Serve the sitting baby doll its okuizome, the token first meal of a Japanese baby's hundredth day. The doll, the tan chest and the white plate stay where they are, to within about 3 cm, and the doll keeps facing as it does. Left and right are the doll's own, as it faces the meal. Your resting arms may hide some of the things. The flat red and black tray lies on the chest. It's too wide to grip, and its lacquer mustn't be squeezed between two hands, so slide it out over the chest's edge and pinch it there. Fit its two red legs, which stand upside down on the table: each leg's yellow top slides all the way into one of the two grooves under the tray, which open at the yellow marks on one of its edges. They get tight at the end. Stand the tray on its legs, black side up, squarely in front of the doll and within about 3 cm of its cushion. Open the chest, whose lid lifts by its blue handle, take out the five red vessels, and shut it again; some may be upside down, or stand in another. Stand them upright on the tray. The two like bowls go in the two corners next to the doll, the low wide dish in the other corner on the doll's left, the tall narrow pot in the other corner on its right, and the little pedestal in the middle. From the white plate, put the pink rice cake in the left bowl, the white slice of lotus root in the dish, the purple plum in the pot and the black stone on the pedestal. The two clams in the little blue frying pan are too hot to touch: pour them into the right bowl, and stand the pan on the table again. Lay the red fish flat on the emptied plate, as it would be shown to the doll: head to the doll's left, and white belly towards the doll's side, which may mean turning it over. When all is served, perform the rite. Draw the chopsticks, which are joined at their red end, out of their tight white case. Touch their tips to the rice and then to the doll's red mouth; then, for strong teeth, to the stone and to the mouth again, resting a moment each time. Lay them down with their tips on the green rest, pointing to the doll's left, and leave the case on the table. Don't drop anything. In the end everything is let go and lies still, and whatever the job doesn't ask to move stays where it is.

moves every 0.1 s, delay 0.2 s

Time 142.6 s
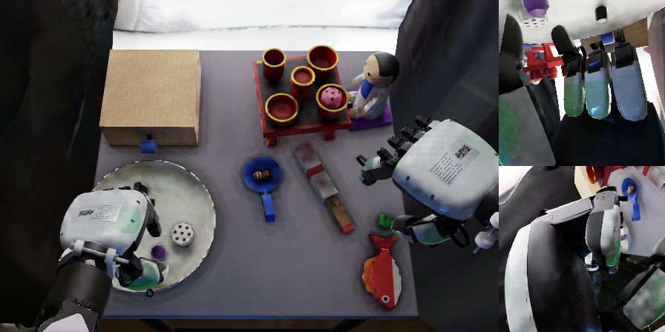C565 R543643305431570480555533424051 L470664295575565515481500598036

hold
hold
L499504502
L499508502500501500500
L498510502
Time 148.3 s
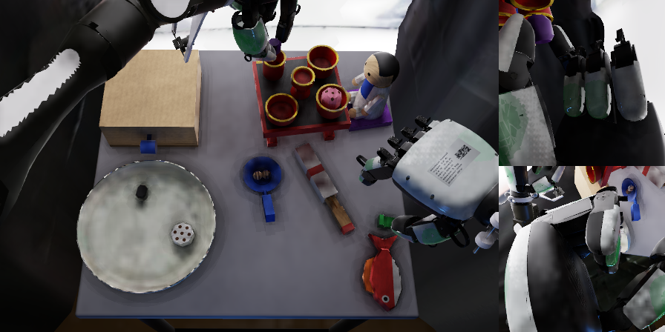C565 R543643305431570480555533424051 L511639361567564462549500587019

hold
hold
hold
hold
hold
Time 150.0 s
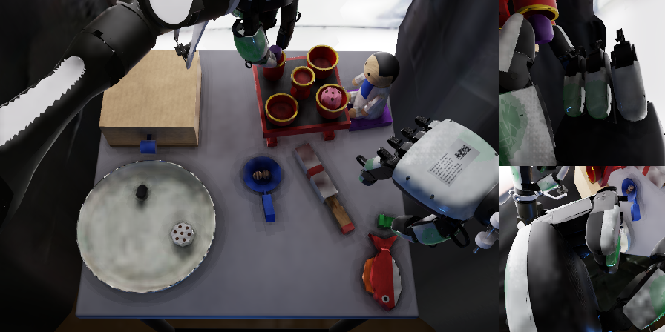C565 R543643305431570480555533424051 L511643361567563461550500587019

L500501500500500500509
L500501500500500500506
L499501500500500500505
L499501500500500500505
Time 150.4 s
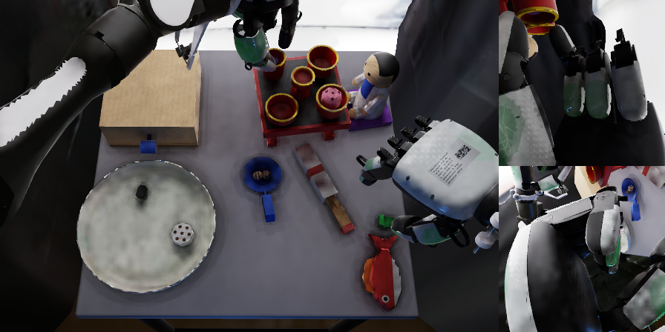C565 R543643305431570480555533424051 L511643361567563462550500587028

L499490500
L499478500
L495478493503503500506
L489485488505504499505
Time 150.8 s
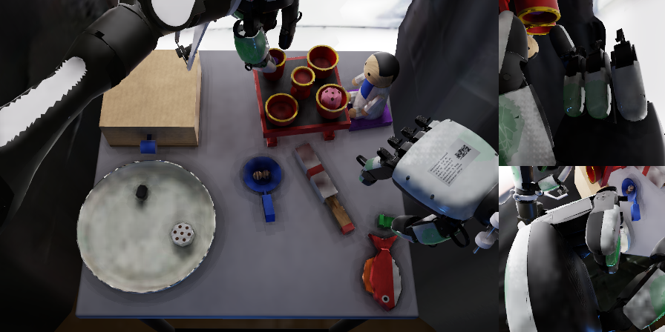C565 R543643305431570480555533424051 L511642361567563461550501587029

L482500478504504500507
L477510472503504501507
L477512473502504501506
L477513472502503501508
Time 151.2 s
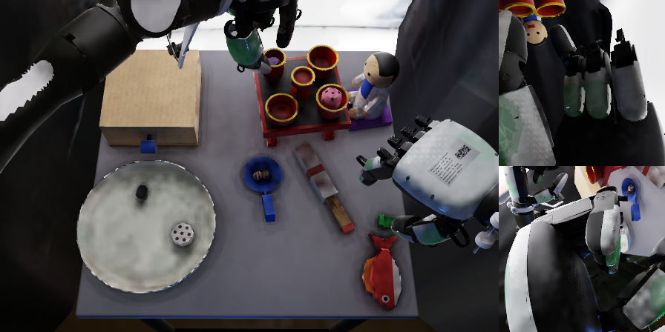C565 R543643305431570480555533424051 L509637355565565461554496584031

L478512471502502501507
L479513470502502502506
L479513470502502502508
L479513470502502502507
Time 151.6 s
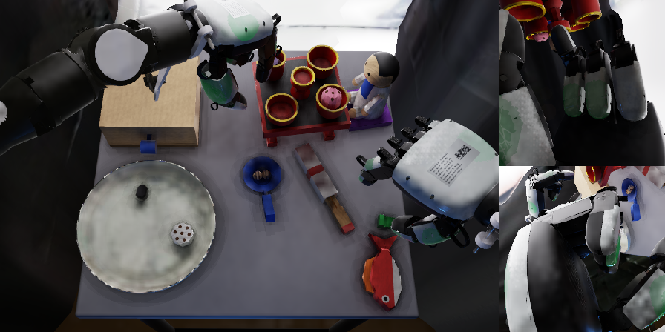C565 R543643305431570480555533424051 L501642344562567460558495581034

L481513470501501502506
L481513469502501503507
L481512468502501503507
L481512469502501503506
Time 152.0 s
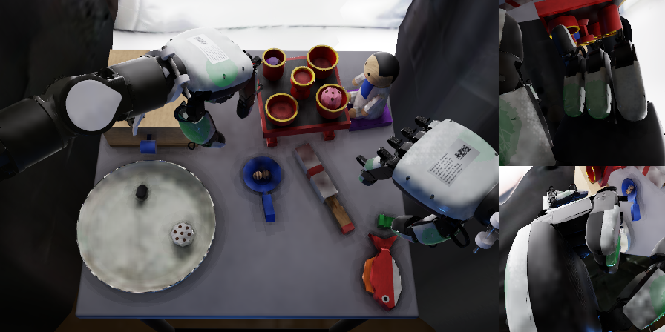C565 R543643305431570480555533424051 L494647333559570460561494579037

L481512470502501504506
L482512468501500504506
L483512468501501504505
L484513470501501505505
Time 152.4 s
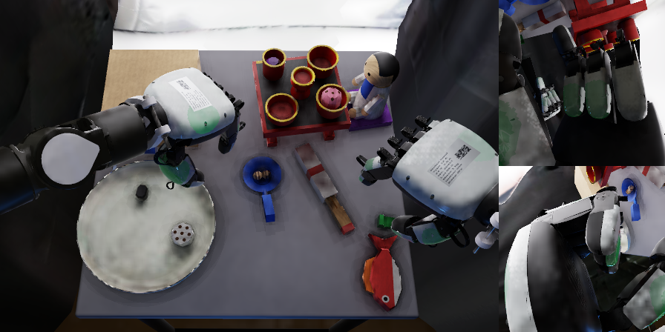C565 R543643305431570480555533424051 L488652321555574461563495578040

L485512474501500505500
L488511477501500504500
L491509481501500503500
L494506487
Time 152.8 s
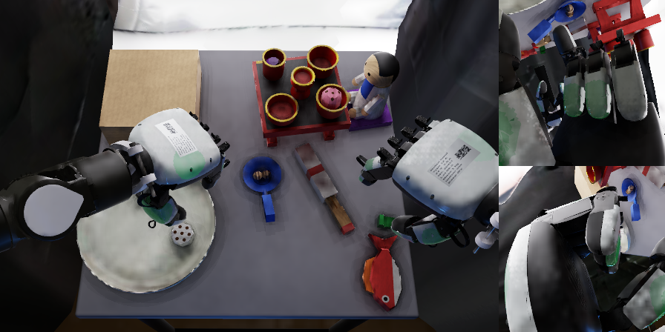C565 R543643305431570480555533424051 L482657310549578462564497577041

L495506491500500502500
L495507494501500503500
L497507494
L499506493499499501500
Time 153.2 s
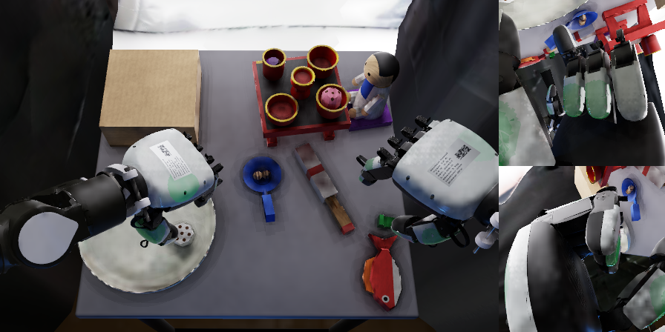C565 R543643305431570480555533424051 L479660306546580462565498576041

L498505494500500502500
L499505494
L499506494500500501500
L498505496
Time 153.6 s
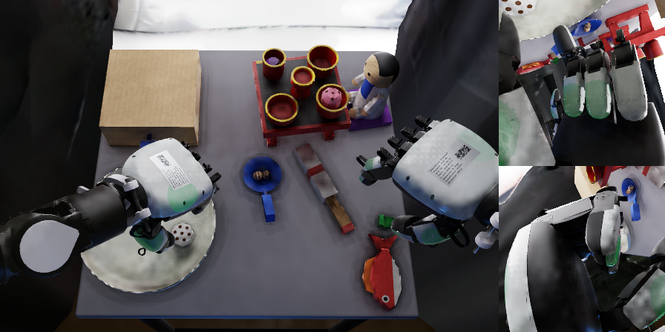C565 R543643305431570480555533424051 L478663304545581462564500577041

L500502497
hold
hold
hold
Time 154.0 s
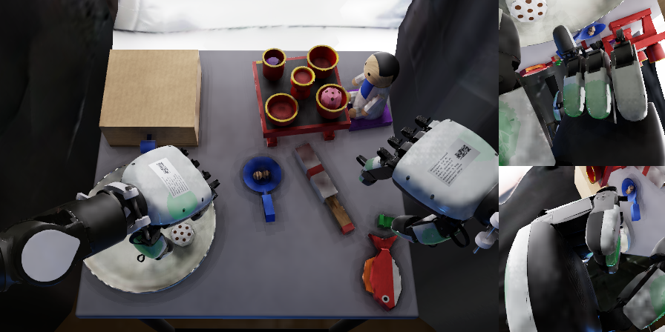C565 R543643305431570480555533424051 L478664302544582463564500577041

L500505500
L500509501
L499511501
L499507502
L499506501
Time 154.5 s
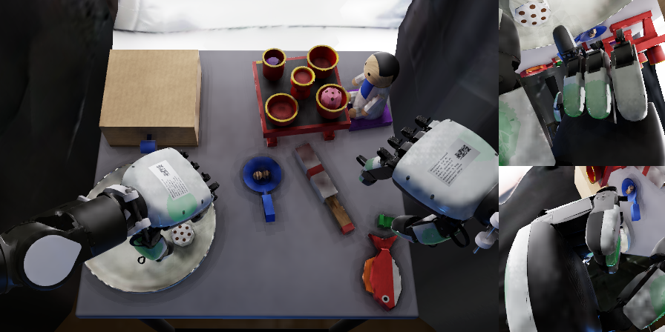C565 R543643305431570480555533424051 L478666302545581463564500577041

L499506501
L499508501501501501500
L500508501
L500506501
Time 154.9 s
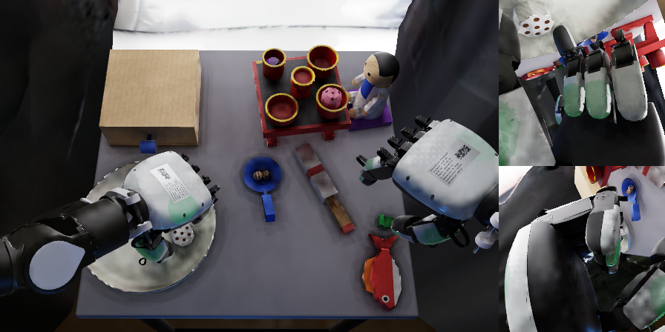C565 R543643305431570480555533424051 L477668302544582463564500577041

L499504501500500501475
L499504500499500501475
L499503499499500501484
L499502499499500501494
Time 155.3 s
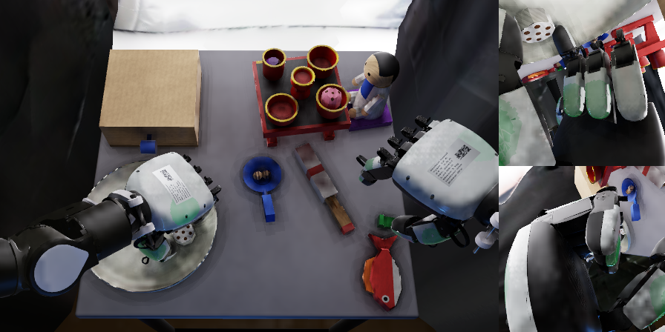C565 R543643305431570480555533424051 L478669303544582464564499576034

L499502499499500500494
L499502499499500500494
L498502499500500501504
L499502499
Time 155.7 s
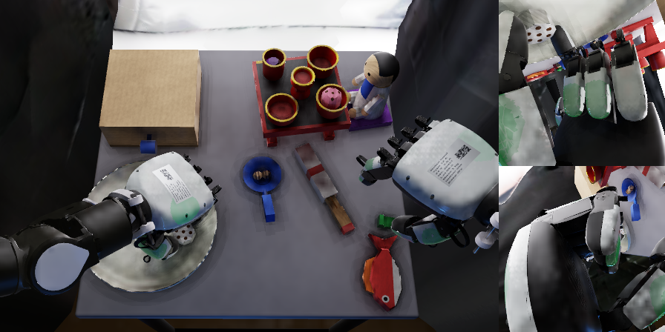C565 R543643305431570480555533424051 L478670303544582464564499577030

L499502499
L499502499
L499501499
hold
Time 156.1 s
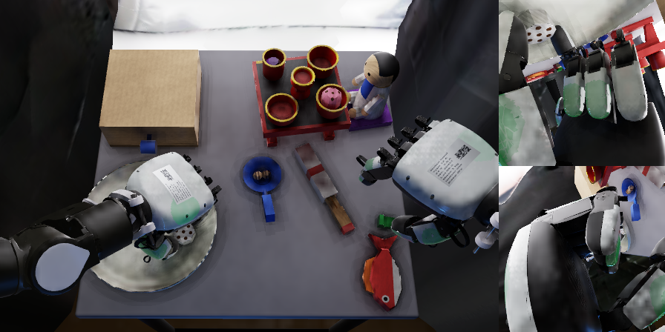C565 R543643305431570480555533424051 L478670303544582464564499577030

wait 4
L500490500500502500500
L501478502
L512468514500507499500
L524461527501510496500
L526466535503510496500
L527473534502509496500
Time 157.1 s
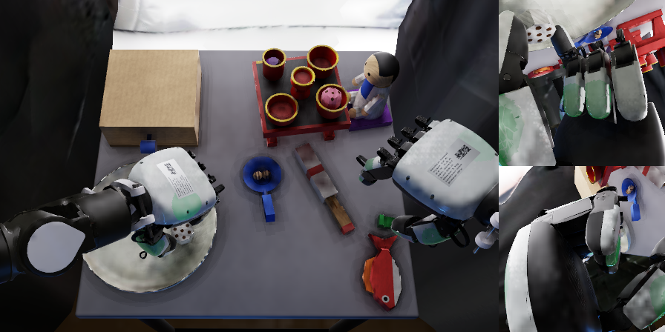C565 R543643305431570480555533424051 L479664304539582458570504571030

L527478530501509497500
L528478529501509497500
L529478531502509497500
L528478530501508497500
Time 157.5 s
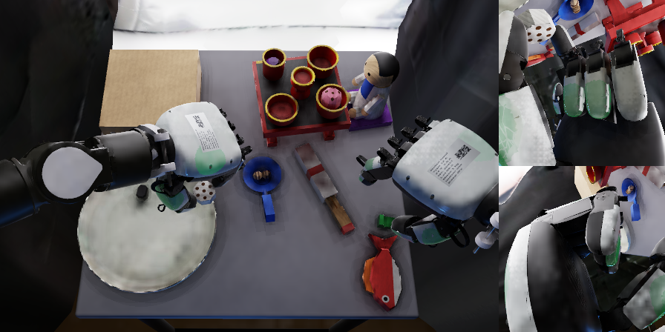C565 R543643305431570480555533424051 L487656315533582454580502560030

L528479530501508497500
L529478531501508498500
L529479529501507498500
L530479530501508498500
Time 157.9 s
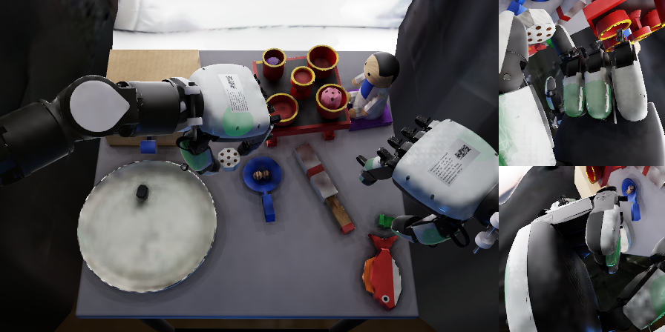C565 R543643305431570480555533424051 L495651325528582450587501550030

L528480528501508498500
L525482525501507498500
L522485520501506498500
L519488517501504498500
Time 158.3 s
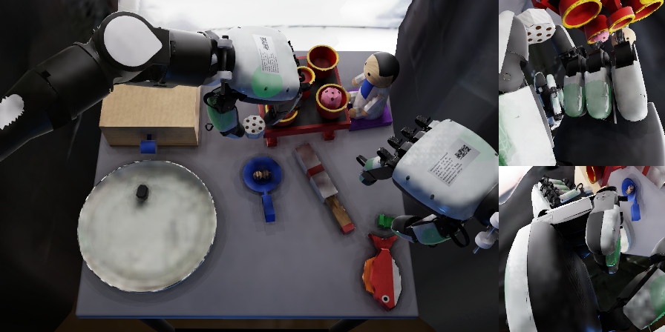C565 R543643305431570480555533424051 L504646335522582447592501539030

L517490514501503499500
L514490512501503499500
L512490511
L510493509501502499500
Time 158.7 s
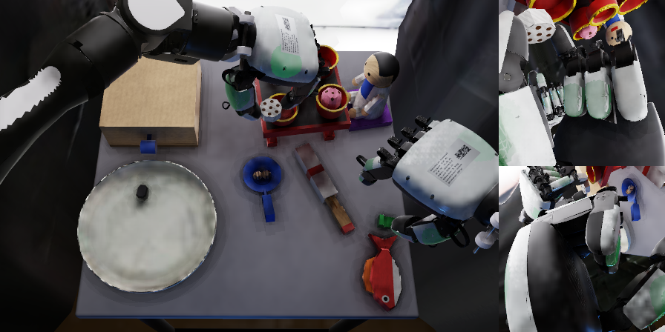C565 R543643305431570480555533424051 L509644340517582445595501532030

L508496508
L507497508500502499500
L507498508500502499500
L506498506
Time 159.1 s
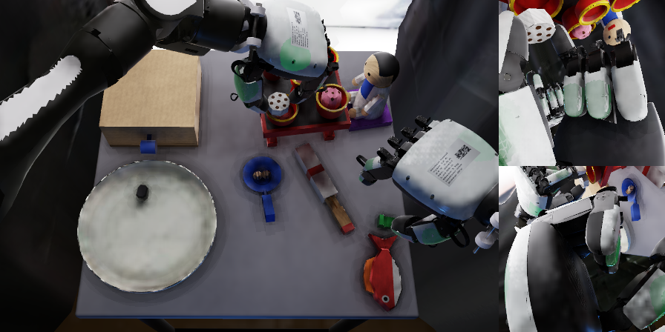C565 R543643305431570480555533424051 L512644342515582445596501528030

L505495504
L504493503
L503493504
L502493504
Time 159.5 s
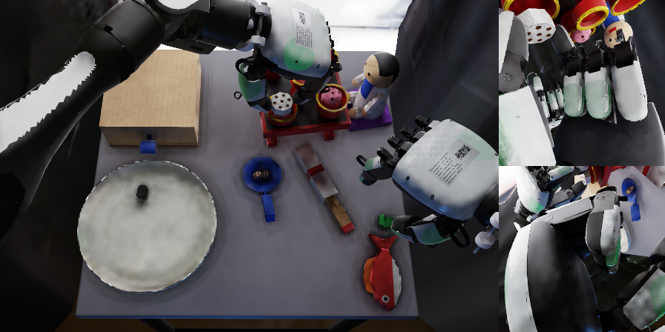C565 R543643305431570480555533424051 L513646343513581443597502526030

L502493504
L502494504
L501496503
L500498501
hold
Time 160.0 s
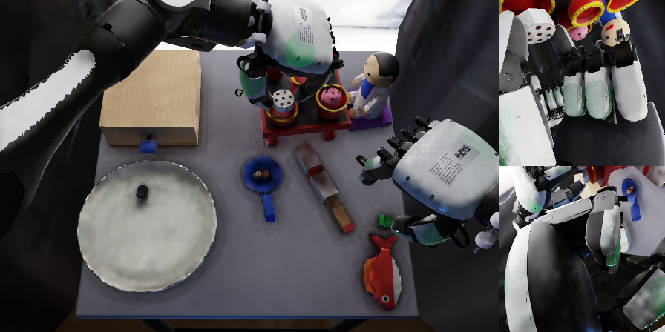C565 R543643305431570480555533424051 L513644343514582444597501526030

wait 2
L501503500
L500506500
L500508500
L499510499
L499510499
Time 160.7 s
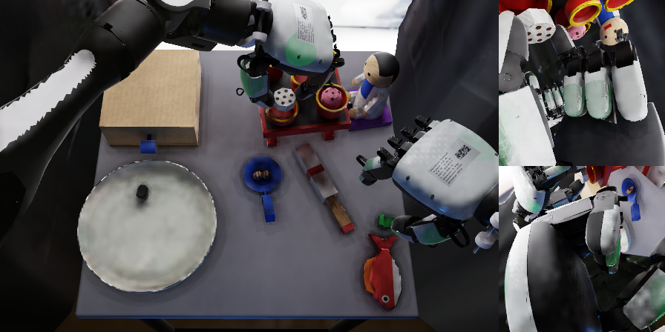C565 R543643305431570480555533424051 L514645344515582444596500526030

L499506500
L500504500500500501521
L500502500500500501521
L500501500500500500512
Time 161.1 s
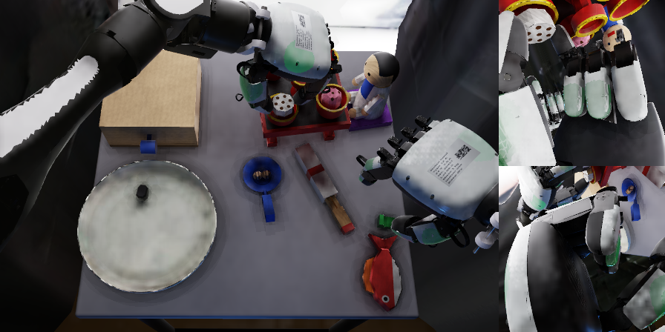C565 R543643305431570480555533424051 L513647344515582444596501527030

L499501500500500500509
L499501500500500500507
L500501500500500500505
L500501500500500500505
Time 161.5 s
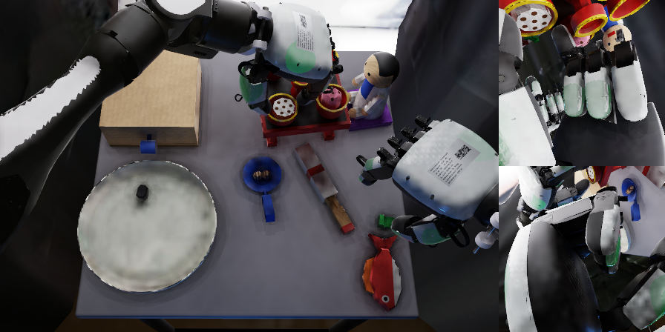C565 R543643305431570480555533424051 L514648343515582444596501526038

L499490500
L498478500
L492478497505502499496
L485484495509504498500
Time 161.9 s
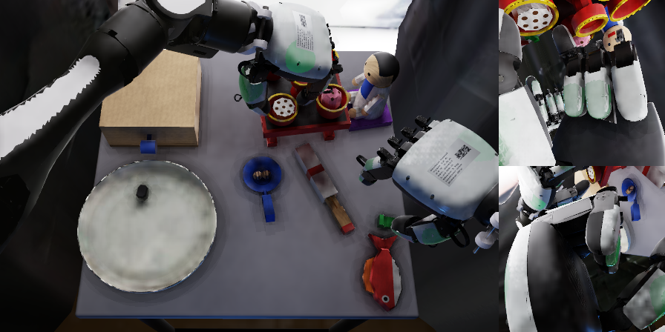C565 R543643305431570480555533424051 L513646343514582444596502527039

L473499489509504499500
L464508486508503500500
L464510485506501500500
L464511484506501501495
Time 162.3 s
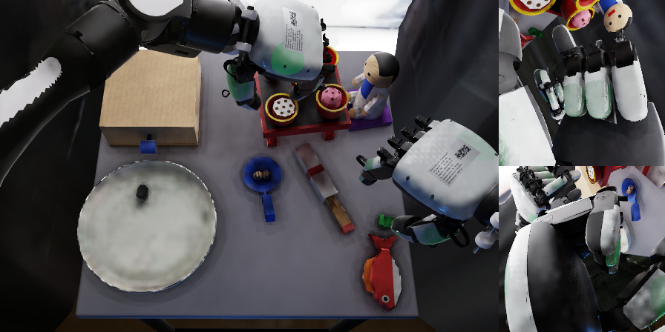C565 R543643305431570480555533424051 L509642341513587453598497521039

L465511484507501501495
L466512483507501500500
L465513483506501501500
L463514482506501501500
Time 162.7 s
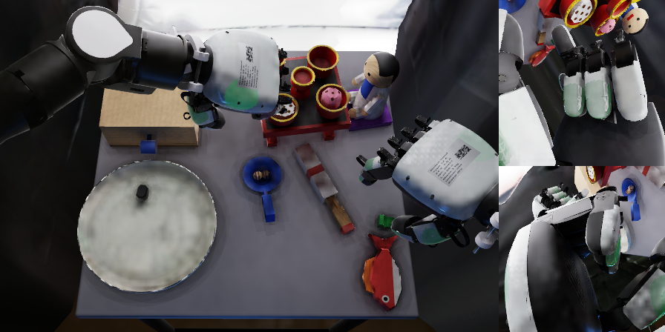C565 R543643305431570480555533424051 L496646336511592462598495517036

L465513482506501501500
L465513481505500502495
L465513481506500502495
L466513481506500502500
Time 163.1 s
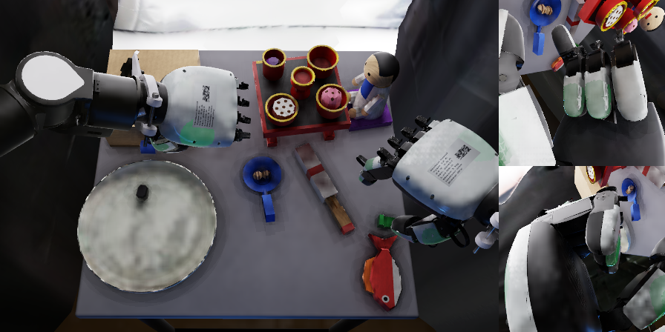C565 R543643305431570480555533424051 L484651330509595472599495513035

L467514481505500503500
L471514484505500503500
L476512486504499502500
L481510487502499502500
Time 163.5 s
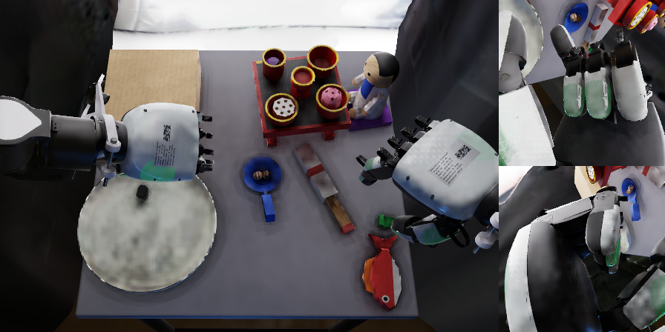C565 R543643305431570480555533424051 L472656324506598482599496510032

L486507491501499502500
L490507494502500501500
L493507495502500501500
L494508494501500501500
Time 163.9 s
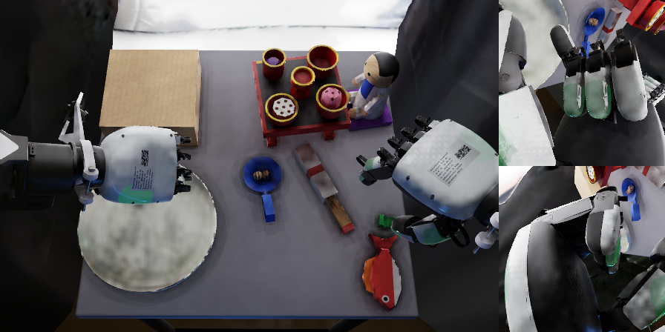C565 R543643305431570480555533424051 L465660321503599487599498510032

L496507495
L496507495500500501500
L496506496501500502500
L496506496
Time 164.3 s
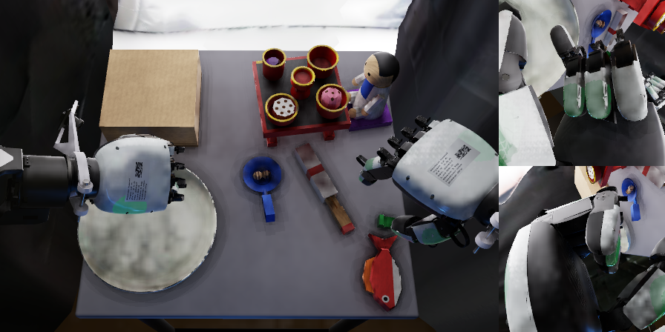C565 R543643305431570480555533424051 L463662320502599490600499510032

L497504497
L499502498
hold
hold
